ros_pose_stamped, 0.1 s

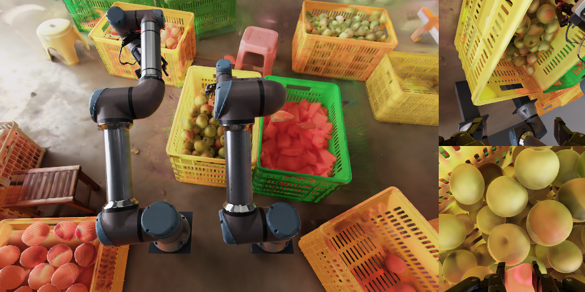R 719 -11 212, 0 0 -100, -73 68 0, 34. L 627 286 498, -67 -55 -49, 36 -82 44, 87. Camera -187 24 1305, 51 -1 -86, 0 -100 2
right_pose: {position: {x: 0.7192, y: -0.0109, z: 0.2118}, orientation: {x: -0.400, y: 0.916, z: 0.000, w: 0.002}}
right_gripper: {position: 0.0344}
left_pose: {position: {x: 0.6273, y: 0.2864, z: 0.4980}, orientation: {x: 0.861, y: 0.069, z: -0.414, w: 0.288}}
left_gripper: {position: 0.0870}

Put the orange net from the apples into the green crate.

right_pose: {position: {x: 0.7175, y: -0.0117, z: 0.2254}, orientation: {x: -0.400, y: 0.917, z: 0.000, w: 0.001}}
right_gripper: {position: 0.0299}
left_pose: {position: {x: 0.6273, y: 0.2866, z: 0.4981}, orientation: {x: 0.860, y: 0.070, z: -0.414, w: 0.289}}
left_gripper: {position: 0.0876}
